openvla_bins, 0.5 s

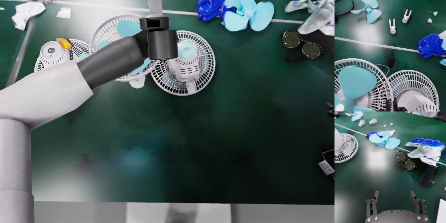R 450 -24 707, -27 -58 77, 93 -36 5, 70. L -21 -198 808, -1 -19 98, 100 -8 -1, 7. Camera 851, -4 -28 -96

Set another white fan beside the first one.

128 128 128 128 128 128 255 129 128 128 128 128 128 73
